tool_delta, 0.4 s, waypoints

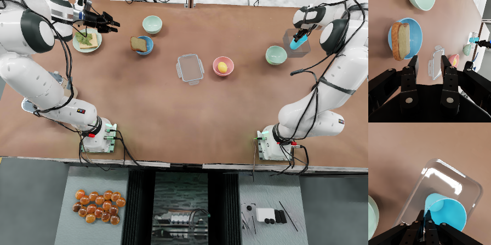R 752 1027 873, 11 99 7, 84 -13 53, 5. L -384 884 833, 79 59 18, 57 -81 13, 39. Camera 1116, 1 96 28, 100 -1 0

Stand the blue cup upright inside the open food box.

R498499500500499499534 L500500500500500500499
